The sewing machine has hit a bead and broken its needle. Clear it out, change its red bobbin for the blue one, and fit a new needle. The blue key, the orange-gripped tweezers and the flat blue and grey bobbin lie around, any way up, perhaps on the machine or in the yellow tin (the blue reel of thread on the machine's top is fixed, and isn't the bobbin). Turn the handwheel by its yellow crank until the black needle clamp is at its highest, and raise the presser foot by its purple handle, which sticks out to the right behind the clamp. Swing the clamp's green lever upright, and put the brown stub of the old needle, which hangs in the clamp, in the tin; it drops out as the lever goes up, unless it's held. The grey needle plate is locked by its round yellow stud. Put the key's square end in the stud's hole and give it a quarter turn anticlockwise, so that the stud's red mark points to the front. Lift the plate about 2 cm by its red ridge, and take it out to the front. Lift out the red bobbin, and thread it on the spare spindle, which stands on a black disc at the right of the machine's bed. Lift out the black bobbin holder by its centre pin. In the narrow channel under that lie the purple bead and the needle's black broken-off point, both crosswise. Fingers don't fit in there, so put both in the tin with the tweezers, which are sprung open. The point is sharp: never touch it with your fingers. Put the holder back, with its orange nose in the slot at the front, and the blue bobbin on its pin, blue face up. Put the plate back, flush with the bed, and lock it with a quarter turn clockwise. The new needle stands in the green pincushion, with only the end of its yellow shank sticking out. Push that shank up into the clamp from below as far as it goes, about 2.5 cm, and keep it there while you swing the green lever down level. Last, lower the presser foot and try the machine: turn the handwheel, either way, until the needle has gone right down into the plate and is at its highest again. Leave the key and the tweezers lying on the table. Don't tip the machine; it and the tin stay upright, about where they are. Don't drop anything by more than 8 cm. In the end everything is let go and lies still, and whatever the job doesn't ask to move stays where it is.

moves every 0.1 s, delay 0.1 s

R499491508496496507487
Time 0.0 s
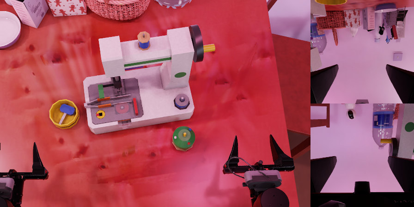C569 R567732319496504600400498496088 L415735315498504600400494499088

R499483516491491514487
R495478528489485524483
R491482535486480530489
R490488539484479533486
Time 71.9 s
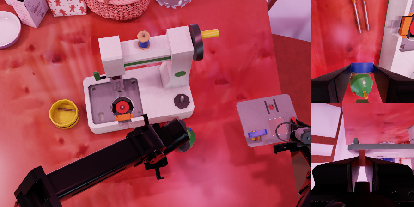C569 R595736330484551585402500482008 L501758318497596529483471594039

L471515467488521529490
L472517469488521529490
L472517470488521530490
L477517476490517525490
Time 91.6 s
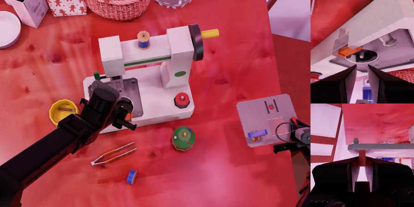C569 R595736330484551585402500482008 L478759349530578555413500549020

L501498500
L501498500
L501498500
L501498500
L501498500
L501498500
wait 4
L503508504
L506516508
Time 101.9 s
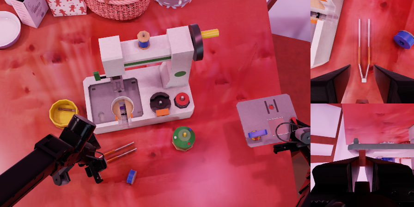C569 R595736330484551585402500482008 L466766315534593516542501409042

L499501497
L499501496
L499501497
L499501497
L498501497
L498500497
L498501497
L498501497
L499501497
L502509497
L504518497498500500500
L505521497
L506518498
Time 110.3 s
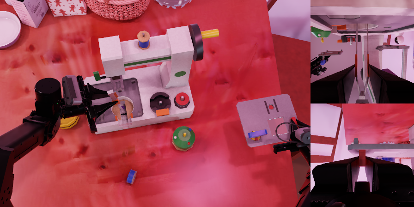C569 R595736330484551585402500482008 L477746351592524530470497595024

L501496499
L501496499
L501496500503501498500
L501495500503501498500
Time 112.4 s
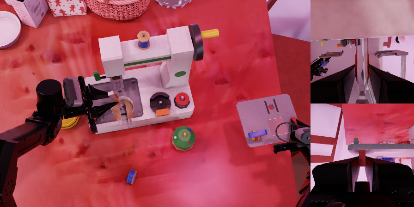C569 R595736330484551585402500482008 L477750352593522529471495596024

L500507501
L500506501
L500505501
L500505501
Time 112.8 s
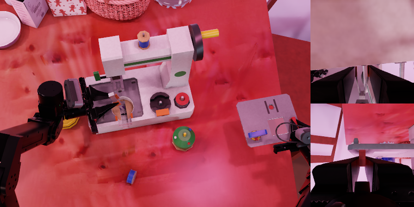C569 R595736330484551585402500482008 L477754353593522529471495596024

L500503500
hold
hold
hold
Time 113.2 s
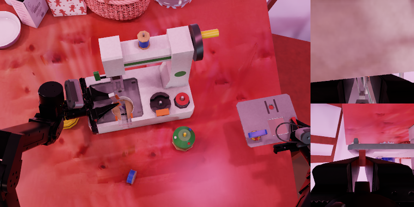C569 R595736330484551585402500482008 L477755353593522529471494596024

hold
L500501500
L499503499499499501500
L499502499
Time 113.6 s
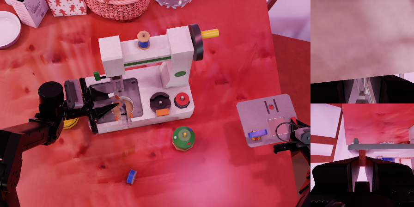C569 R595736330484551585402500482008 L477755353593521529472494596024

L500501500
hold
hold
hold
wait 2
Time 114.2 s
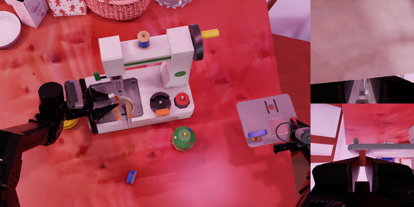C569 R595736330484551585402500482008 L477755353593522529471495596024

hold
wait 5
L499501501499500500490
hold
L500500501500500500486
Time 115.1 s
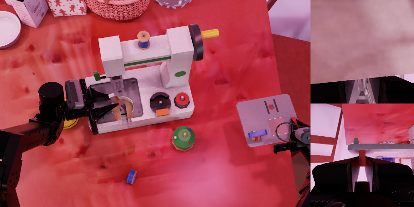C569 R595736330484551585402500482008 L477755353593522529471495596022

L499500500500500500492
L499500500500500500492
L500500500500500500492
hold
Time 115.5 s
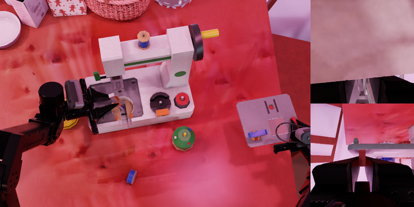C569 R595736330484551585402500482008 L477755353593522529471496596022

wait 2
L500495499
L500489498
L501481497
L501477496
L501473494
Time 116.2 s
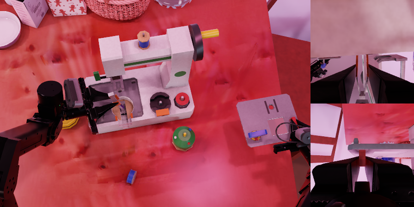C569 R595736330484551585402500482008 L477751352593523530470496595022

L501470492
L497469488
L493469485
L475477488498503501490
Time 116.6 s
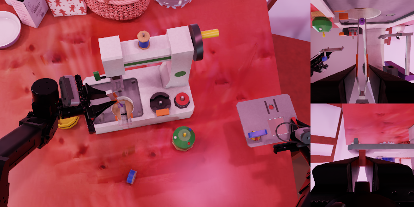C569 R595736330484551585402500482008 L476740349592523531470495595022

L461485491498505503490
L452493494497505504490
L453496495497507504490
L454500496497507504490
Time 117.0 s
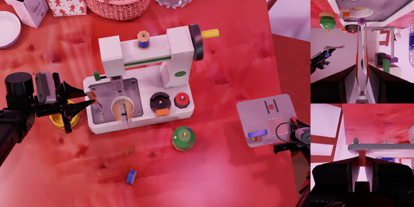C569 R595736330484551585402500482008 L461735347592529528471497596022

L455504496497507504490
L458510497498507503490
L460514498498507502490
L472516497499506501490
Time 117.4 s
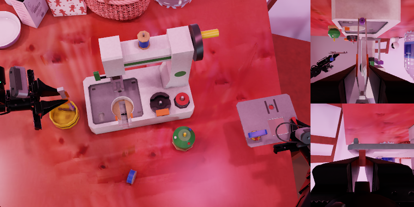C569 R595736330484551585402500482008 L442739348590537521477501597022

L483516496500504500490
L494507498
L498500500
L500495501
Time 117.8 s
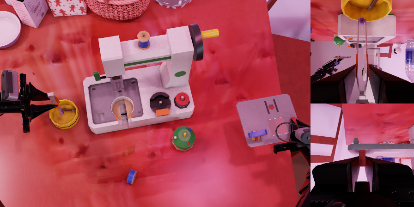C569 R595736330484551585402500482008 L436745347591539517481501598022

L500496501
L500496501
L500496501
L500496501
L500496501
L500496501
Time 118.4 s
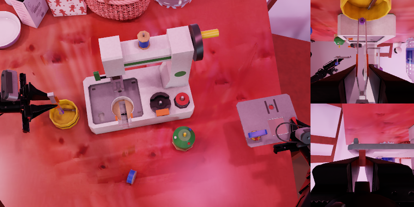C569 R595736330484551585402500482008 L436744347591539517482501598022

L501497501
L501497501
L501498500
hold
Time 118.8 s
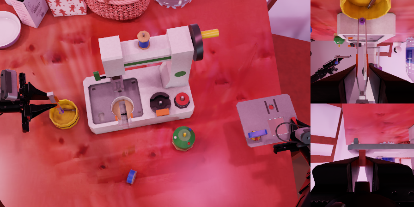C569 R595736330484551585402500482008 L436744347591538517481501598022

hold
hold
hold
hold
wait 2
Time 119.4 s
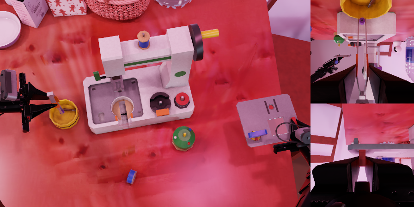C569 R595736330484551585402500482008 L436744347591537517481501598022

hold
L500508500
L500517500
L500522501
L500523501
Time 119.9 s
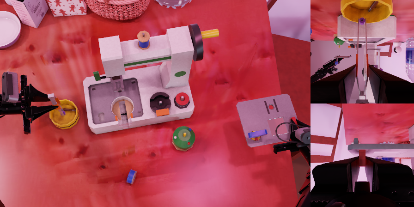C569 R595736330484551585402500482008 L436747347591537517481501598022

L500518501
L500513501
L500510501
L500510501
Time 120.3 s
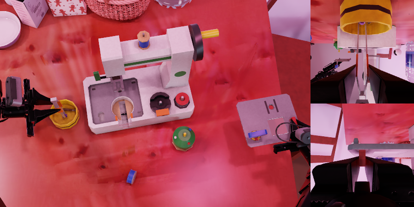C569 R595736330484551585402500482008 L436753347591537517481501598022

L500507500
L500503500
L500501500500500500514
hold
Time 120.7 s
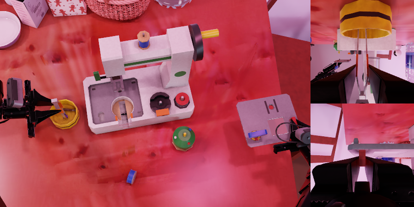C569 R595736330484551585402500482008 L436755347591537517481501598024

L500502500500500500496
L500502500500500501488
L500502500500500501493
hold
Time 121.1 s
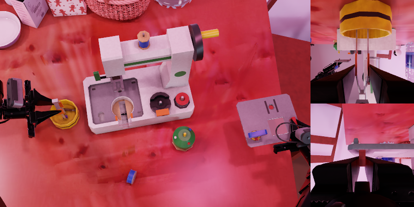C569 R595736330484551585402500482008 L436755347591537517481500598025

hold
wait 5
L500490500
L500478500
L501468500
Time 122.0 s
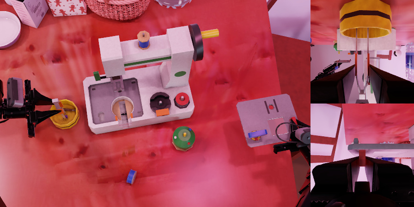C569 R595736330484551585402500482008 L436753347591538517481500598025

L502466499
L516467495498499498500
L529467493498498497500
L542472494499497497500
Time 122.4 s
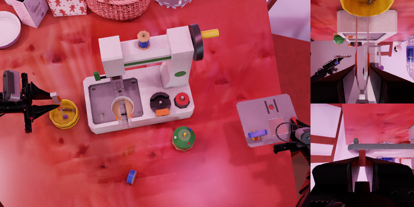C569 R595736330484551585402500482008 L440741346591539517481500598025

L547478496500495496500
L549484498500495496500
L549487501500494497500
L549492503500494497500
